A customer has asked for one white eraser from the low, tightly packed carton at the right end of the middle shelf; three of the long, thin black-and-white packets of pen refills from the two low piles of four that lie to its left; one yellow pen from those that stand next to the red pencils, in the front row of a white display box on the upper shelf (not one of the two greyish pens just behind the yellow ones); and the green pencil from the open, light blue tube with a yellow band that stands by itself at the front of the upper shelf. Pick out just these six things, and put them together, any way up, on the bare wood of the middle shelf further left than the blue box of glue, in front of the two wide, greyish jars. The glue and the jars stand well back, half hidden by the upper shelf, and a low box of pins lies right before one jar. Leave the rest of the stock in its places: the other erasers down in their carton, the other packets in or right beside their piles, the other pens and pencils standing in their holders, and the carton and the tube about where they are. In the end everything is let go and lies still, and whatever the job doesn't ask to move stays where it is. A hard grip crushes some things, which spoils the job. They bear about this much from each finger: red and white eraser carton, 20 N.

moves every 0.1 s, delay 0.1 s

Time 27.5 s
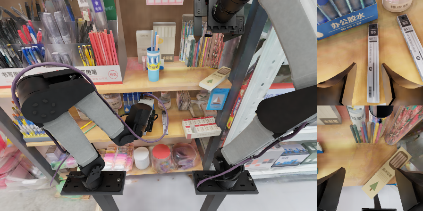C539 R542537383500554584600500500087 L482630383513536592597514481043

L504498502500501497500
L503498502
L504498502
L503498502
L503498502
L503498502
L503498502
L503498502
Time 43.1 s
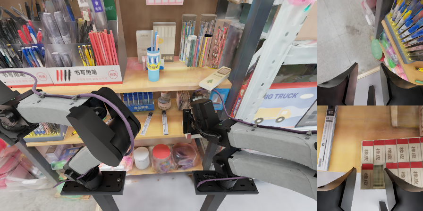C539 R534627371489550586599504510048 L375603336425561526535503594038

R499497502 L499490505504501502500
R499498502 L499490505503500502500
R499498502 L499490506503500502500
R500498501 L499490506504501502500
R500498501 L499490505504501502500
R500498501 L499490505504501502500
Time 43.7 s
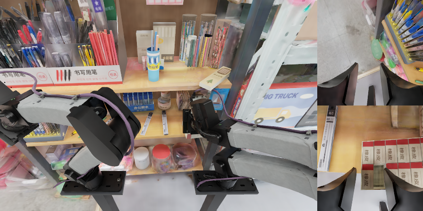C539 R534627372489550586599505510048 L375603335425561526534503594038

R500498501 L499490506503501502500
R500498501 L499490506503501502500
R500498501 L499490506503501502500
R500498501 L499490506504500502500
R499497501500500500488 L499490506504500502500
R499497502501500500488 L498490504503500502500
R500501501499500499492 L498490504503500502500
R501505500498500498500 L498490504503500502500
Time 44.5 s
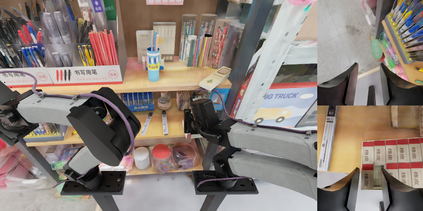C539 R534627372489550586599505510037 L375603335425561526534503594038

R501506499497500498500 L499490505503500502500
R501506499497500498500 L499490505503500502500
R501504500 L498490504503500502500
R501503500 L498490504503500502500
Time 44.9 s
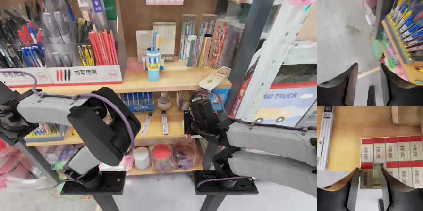C539 R534629371490553584599503510036 L375603335425561526534503594038

L498490504503500502500
L498490504503500502500
R500499501 L498490504503500502500
R499498502 L498490504503500502500
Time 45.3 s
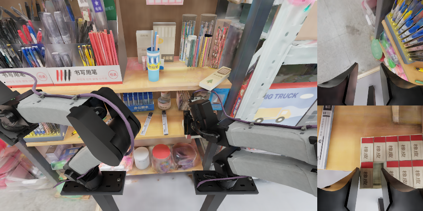C539 R534629371489553584599503511036 L375603335425561526534502594038

R499498501 L499491504503500502500
R499497501 L500495503
R500496502 L500497503
R500496502 L500498503
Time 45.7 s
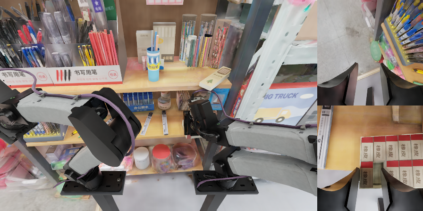C539 R534630371490554584599503511036 L375601336424559526533501594038

R500496502 L500498503
R499496502 L500498503
R499496502 L500498503
R500497502 L500498503
R500498501 L500498503
R500498501 L500498503
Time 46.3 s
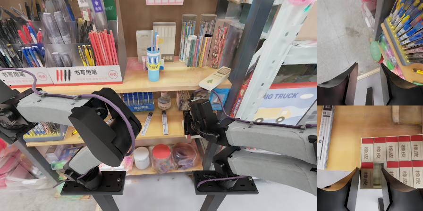C539 R534629371490553584599503511036 L375601336424559527533501594038

R500498501 L500498502
R500498501 L500498502
R501498501 L500498502
R500498501 L499498501
R500498501 L499498501
R500498501 L499498501
R501498501
R500498501
R499491503504500502500
R498483504507500504500
R498483504507500504500
R498485504506500504500
R500494502502500501511
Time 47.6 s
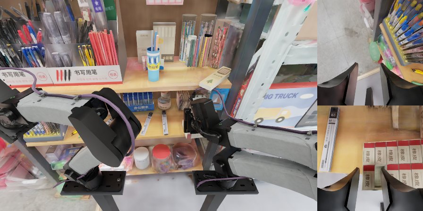C539 R533626372488549587599506511036 L375601336424559527534500594038

R500497501501500500511
R499498500501500500508
R500497501
R501498501
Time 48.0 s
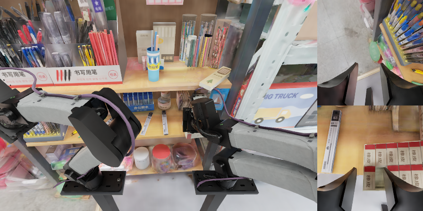C539 R533625372487548587599507511046 L375601336424559527534500594038

R501498501
R501503500499500498500
R503508499496501497500
R503507499497501497500
R502505499
R501499501500500500500
R501496501
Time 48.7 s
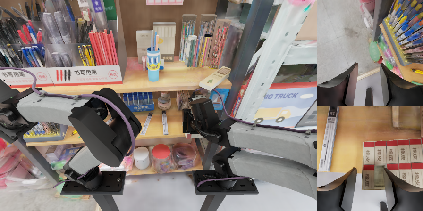C539 R533627372488550586599505511046 L375601336424559527534500594038

R500496501
R500497501
hold
R500498501
R500498501
R500498501
R500497501
R500497501
R500497501
R500497501
R500497501
R500497501
R500497501
R501497501501501500484
